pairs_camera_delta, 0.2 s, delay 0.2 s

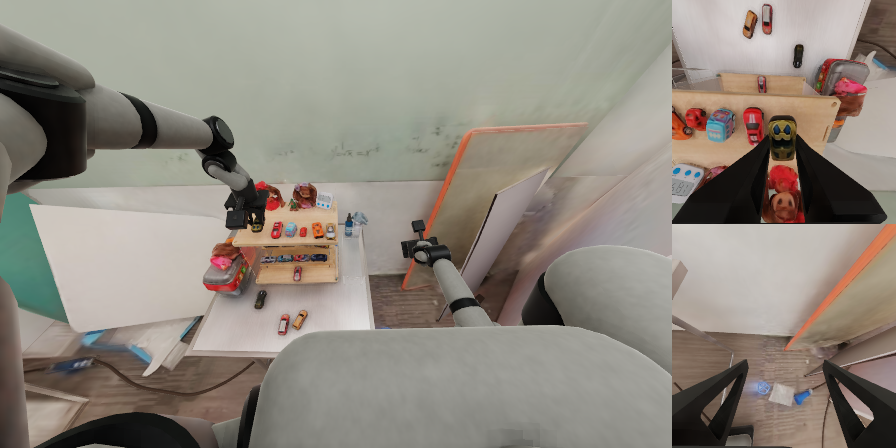R 343 93 810, 14 -1 99, 98 -17 -14, 89. L -235 -6 562, 0 72 70, -100 5 -5, 29. Base. Camera 693, 0 -72 -69

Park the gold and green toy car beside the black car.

R: position x=+0 y=+0 z=+0 | L: position x=-2 y=+0 z=-1 rotation rx=-0.1 ry=-0.1 rz=+0.0 grip=-5 | base forward=+0 left=+0 turn_left=+0.0
